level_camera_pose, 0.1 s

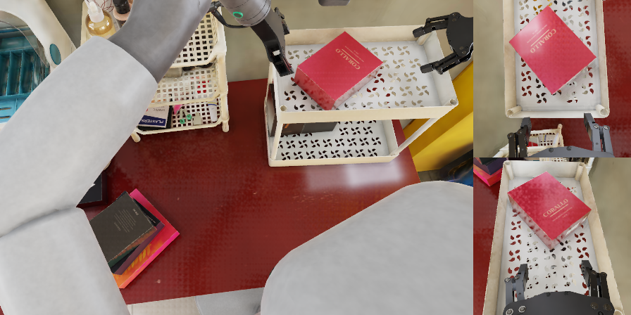R 353 518 430, -78 63 3, -3 -9 100, 71. L 88 489 404, 46 87 18, 7 17 -98, 72. Camera 882, 0 93 38, 100 0 0
R588629357422563503497491600071 L522622351546587518507517402072

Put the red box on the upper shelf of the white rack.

done
